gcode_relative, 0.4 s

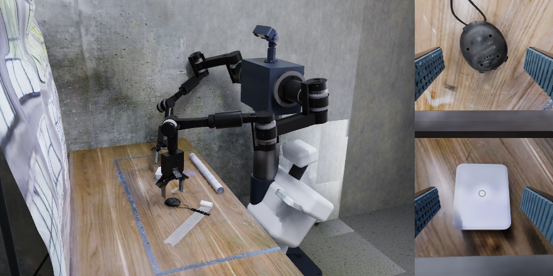R 522 -136 60, 26 57 -78, 91 -40 1, 84. L 564 187 52, 1 -6 -100, 95 33 -1, 83. Camera 932 1684 880, -31 -88 -34, -94 34 0

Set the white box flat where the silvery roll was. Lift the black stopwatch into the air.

T1 G91 G1 X2.2 Y-3.4 Z-17.5 A-0.1 B0.3 C-0.4 S84.4
T2 G91 G1 X1.2 Y-6.3 Z-11.8 A-0.2 B-0.3 C-2.6 S84.4
